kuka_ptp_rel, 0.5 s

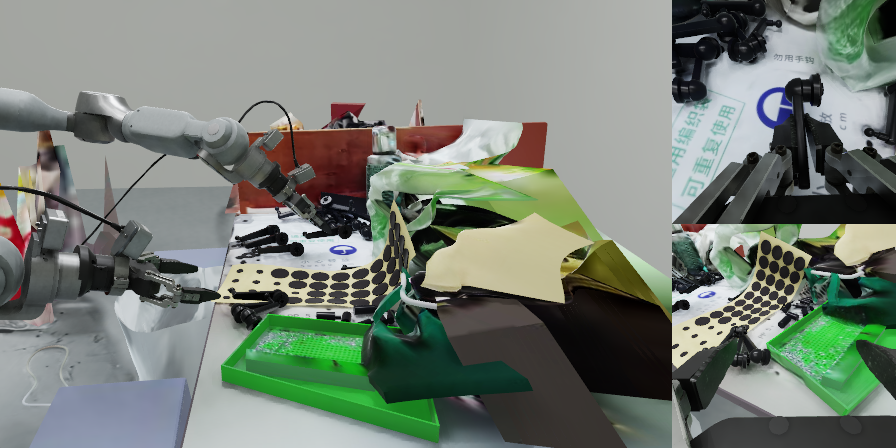R joints -77 50 52 118 43 -35 -14, 539 -329 129, 92 26 -30, 27 -96 -2, 100. L joints -16 -75 52 -57 -116 22 -50, 812 57 57, 70 -4 -72, 10 -98 15, 9. Camera 519 -1175 505, 23 92 -32, 97 -25 0

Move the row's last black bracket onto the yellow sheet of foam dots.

L: PTP_REL {A1 1.97, A2 3.88, A3 -0.62, A4 -13.53, A5 -1.78, A6 -4.78, A7 -8.80}
L: GRIP(0.0)
